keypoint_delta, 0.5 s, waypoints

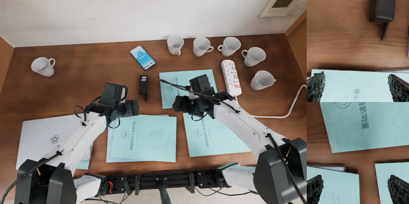R 129 710 243, -32 92 21, 93 35 -10, 84. L -117 710 241, 23 90 36, 96 -26 4, 84. Camera 789, -1 93 36, 100 1 0

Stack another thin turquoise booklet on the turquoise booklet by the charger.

R470493452503493516489498506 L462497461507496500498499510
